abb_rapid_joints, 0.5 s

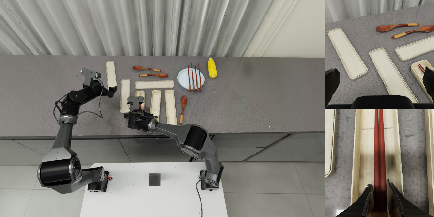R joints 65 112 -88 -38 57 81, 305 78 22, 58 2 -81, 2 -100 -1, 12. L joints 9 74 -62 -46 36 53, 385 232 169, 78 -31 -54, -37 -93 1, 97. Camera -134 -23 826, 51 -2 -86, -1 -100 2
T_ROB_R: MoveAbsJ [64.9,112.3,-88.4,-38.3,56.9,80.9], vmax, fine, tool0;
T_ROB_R: g_MoveTo 11.9;
T_ROB_L: MoveAbsJ [9.0,74.1,-61.5,-45.6,36.3,53.2], vmax, fine, tool0;
T_ROB_L: g_MoveTo 97.4;

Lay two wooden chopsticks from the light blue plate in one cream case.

T_ROB_R: MoveAbsJ [64.9,112.3,-88.4,-38.4,56.3,81.2], vmax, fine, tool0;
T_ROB_R: g_MoveTo 0.0;
